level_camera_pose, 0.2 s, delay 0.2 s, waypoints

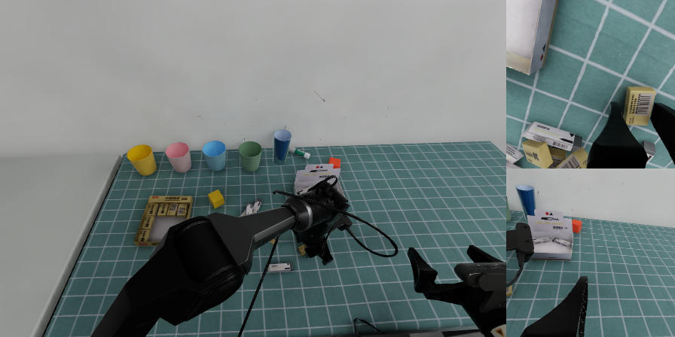R 363 426 164, 7 35 93, 99 -15 -2, 100. L 143 583 245, 1 100 1, 42 0 -91, 37. Camera 603, 1 75 66, 100 -1 0
R591606291507535593599485498100 L536646311501600501542500409037

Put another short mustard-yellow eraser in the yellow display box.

L536647311501600501542500409038
